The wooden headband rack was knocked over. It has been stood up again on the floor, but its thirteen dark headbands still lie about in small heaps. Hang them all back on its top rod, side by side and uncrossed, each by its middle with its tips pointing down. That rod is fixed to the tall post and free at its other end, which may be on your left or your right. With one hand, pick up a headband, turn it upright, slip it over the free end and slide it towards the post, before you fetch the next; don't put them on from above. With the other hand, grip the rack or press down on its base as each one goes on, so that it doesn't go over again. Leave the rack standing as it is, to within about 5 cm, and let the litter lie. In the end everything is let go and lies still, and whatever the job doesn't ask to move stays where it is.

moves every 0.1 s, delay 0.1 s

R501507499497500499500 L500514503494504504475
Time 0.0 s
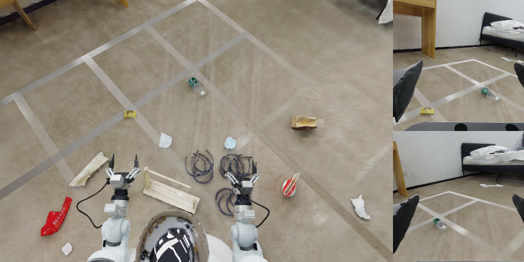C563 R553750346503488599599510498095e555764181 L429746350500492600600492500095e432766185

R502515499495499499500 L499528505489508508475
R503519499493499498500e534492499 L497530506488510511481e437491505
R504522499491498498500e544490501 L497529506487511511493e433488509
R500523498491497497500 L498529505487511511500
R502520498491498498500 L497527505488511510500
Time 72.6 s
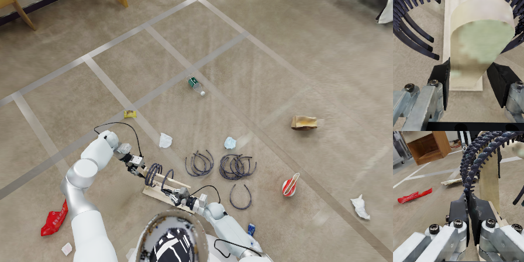C563 R459826329409509539540536584004e573779234 L440838352555576465463484408038e398721310

R485501503
R489502503
R490502503
R491502502e500500510
R491501501e501499511
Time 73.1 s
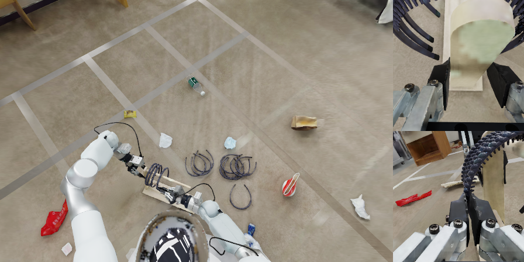C563 R452826331409509540540536584004e569780237 L440838352555576465463484408038e398721310

R492501501
R493502502
R495501501
R497500500
hold
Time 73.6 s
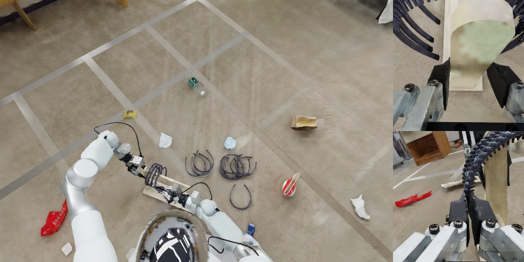C563 R450827332408509539540536584004e568780240 L440838352555576465463484408038e398721310

hold
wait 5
R499500500500500500520
R500500500500500500520
R500500500500500500516
R500500500500500500506
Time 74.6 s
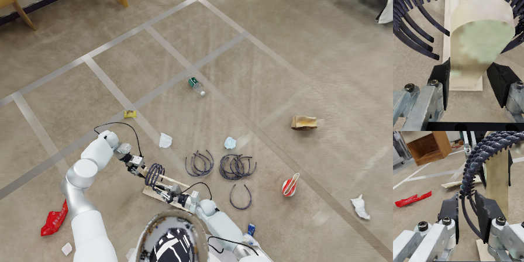C563 R449827332408509539539536585019e568780240 L440838352555576465463484408038e398721310

hold
hold
hold
hold
R510499495502500499500
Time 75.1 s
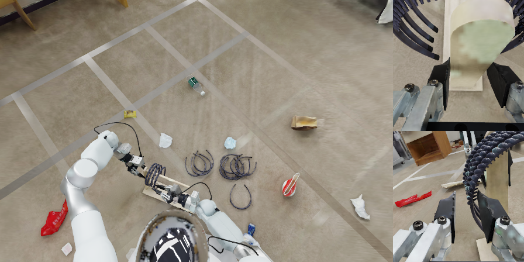C563 R449827332408509539539536585023e569780239 L440838352555576465463484408038e398721310

R520499490503500499500
R526500484508499494500
R526499482512498489500
R525496481513497487500
R525496481513497487500
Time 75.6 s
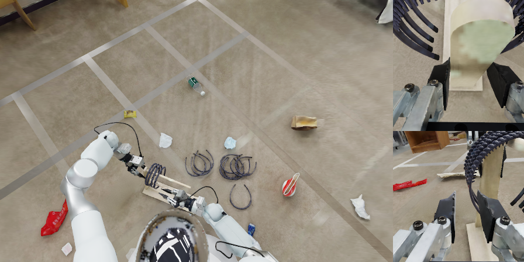C563 R460828326409515539541519589023e579777234 L440838352555576465463484408038e398721310

R525497483512496486500
R525498484511496486500
R526497487512496486500
R526499486512495486500
R526499488511494486500
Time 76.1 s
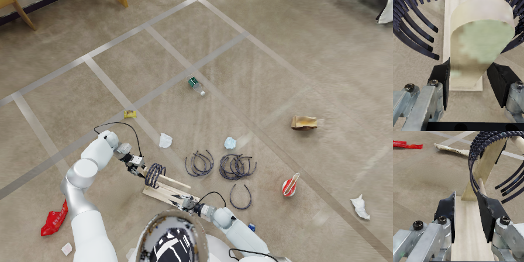C563 R473828318413531538536489593023e594768230 L440838352555576465463484408038e398721310

R526500490511493486500
R526500492511493486500
R527501493510493486500
R526501494510492486500
R526502496510492486500
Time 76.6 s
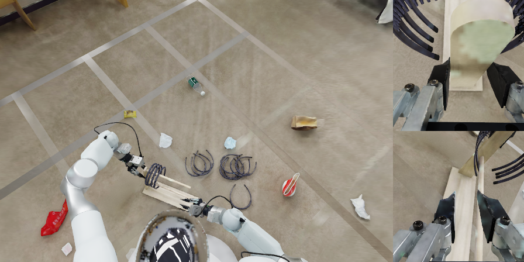C563 R487830314419547535518464591023e606758230 L440838352555576465463484408038e398721310

R526502497510491486500
R526503497510490486500
R526503500509490486500
R526504500508490487500
R526503502508490487500
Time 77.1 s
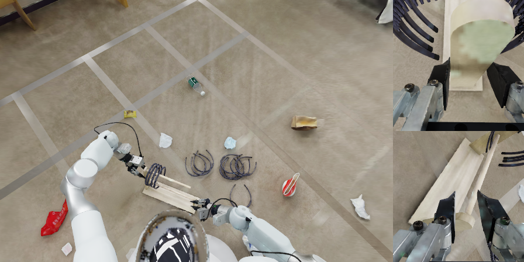C563 R501833312428562531491447585023e615749233 L440838352555576465463484408038e398721310

R527505501508489486500
R525504503508488487500
R525505503507488487500
R526506504507488487500
R525505504507487487500
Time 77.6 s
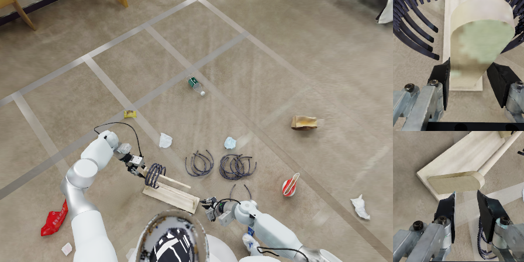C563 R515837313439575526460443572023e619743237 L440838352555576465463484408038e398721310

R526506505506487487500
R525506506505487488500
R526507507505486488500
R527508508505486487500e500499507
R527509508504486487500e499501507
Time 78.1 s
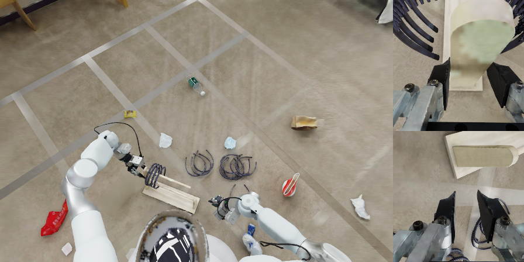C563 R528840315452586520431450552023e621739242 L440838352555576465463484408038e398721310

R524508508504486488500
R524508509503486488500
R524509507502486489500
R523510509502485489500
R524511508502485489500
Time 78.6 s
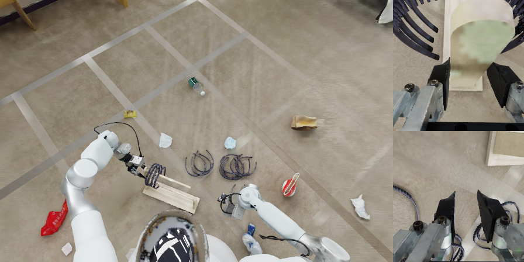C563 R541845319468594513411465528023e620740247 L440838352555576465463484408038e398721310

R522510508501485489500
R522510506500485489500
R520510507500484490500e497494523
R519511506499485490500e498491525
R514507505499491493500
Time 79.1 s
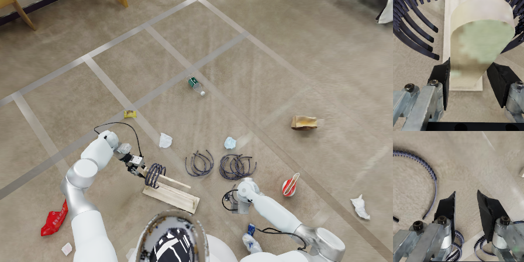C563 R552850322483598507401483500023e619739255 L440838352555576465463484408038e398721310

R509507503499492495500
R510508502499490494500
R509507503499491494500e497490521
R506504502500494496500e500487519
R505504502500495497500
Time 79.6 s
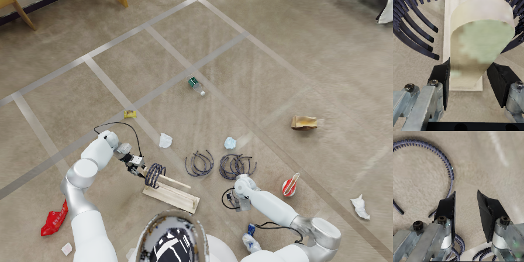C563 R557853323493600503401493484023e617737264 L440838352555576465463484408038e398721310

R505506500499494497500
R504507501498494497500e496490520
R504506501499493496500e495488522
R505506502499493496500
R503504500499496498500
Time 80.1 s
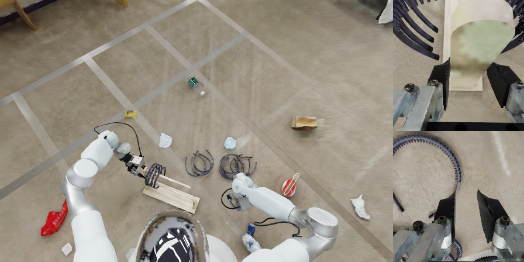C563 R559856323498600501404499473023e616733272 L440838352555576465463484408038e398721310

R502501501
hold
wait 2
R502514502
R503527505501499499500
R504532502
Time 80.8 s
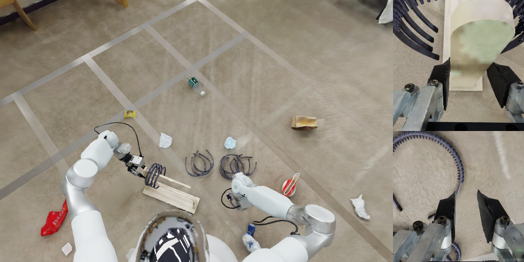C563 R560859325500600501404500471023e614733275 L440838352555576465463484408038e398721310

R502527499e488501517
R502521500e489496519
R503511502
R502510501
R500511500
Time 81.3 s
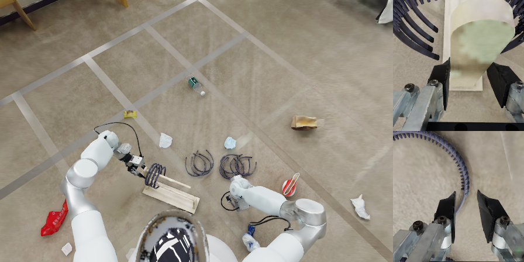C563 R561870325500600501405501470023e610734280 L440838352555576465463484408038e398721310

R500511499e492495514
R500509498e492492516
R502507501
R501508501
R499508500
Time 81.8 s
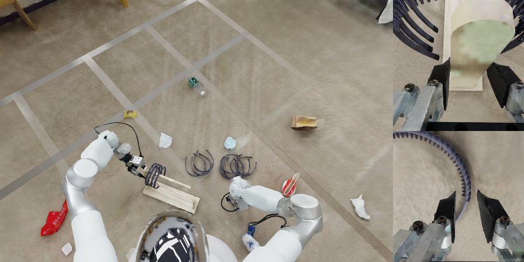C563 R561874325500600501404501470023e607733285 L440838352555576465463484408038e398721310

R499507499e493497510
R499504499e494495510
hold
hold
hold
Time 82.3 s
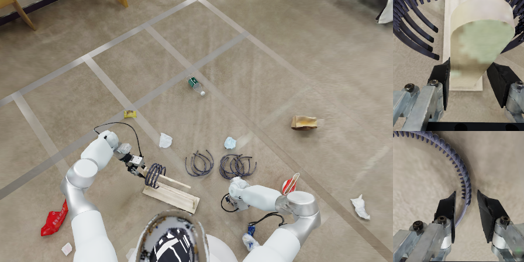C563 R561876325500600501405501470023e605733287 L440838352555576465463484408038e398721310

hold
R500501499500500500478
R500501499500500500478
R499500499500500500486
hold
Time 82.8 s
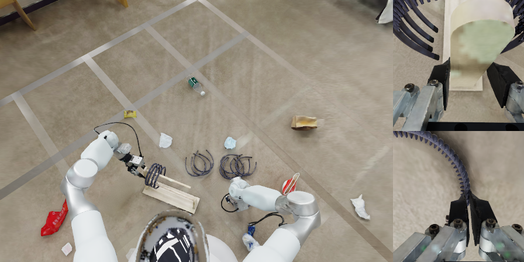C563 R561877325501600501404501470005e605733287 L440838352555576465463484408038e398721310

hold
hold
R499487500
R499475500
R496470503501507505497
R493471503503514510497e522479486
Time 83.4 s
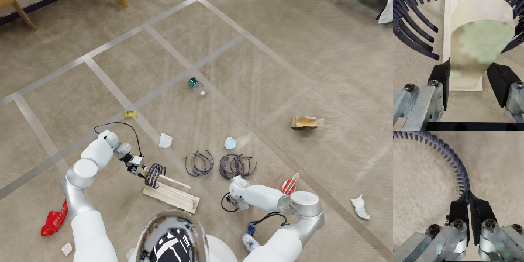C563 R560871325500600501404500472004e608730286 L440838352555576465463484408038e398721310

R493472502503516512497e523479483
R491472502502515512497
R487473503502515512497
R485472505502515512497
R484472504501515513497
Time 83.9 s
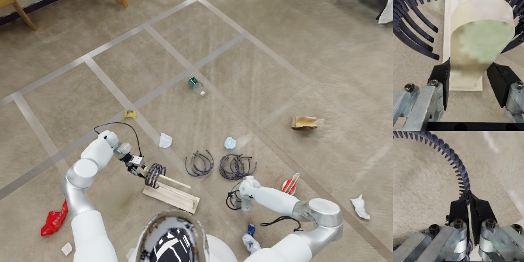C563 R556857327480598508402480500004e618722277 L440838352555576465463484408038e398721310

R484473504500515513497
R491484503500509507497
R497494501500502502497
R499499499
hold
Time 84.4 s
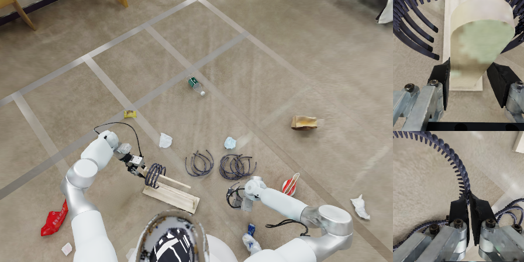C563 R551850328469594513407468515004e622718271 L440838352555576465463484408038e398721310

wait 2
R494490504499507505497
R489480507499513510497
R487479509499514512497
R485483506497514512497
R484485505496514511497
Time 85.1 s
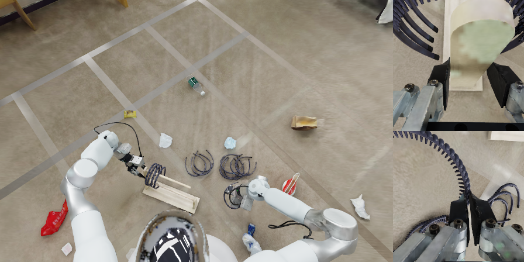C563 R546843330459589517416455532004e624717268 L440838352555576465463484408038e398721310

R484486505496514512497
R485486504496514512497
R487487503496514512497
R486487503495513512497
R486488502494512512497
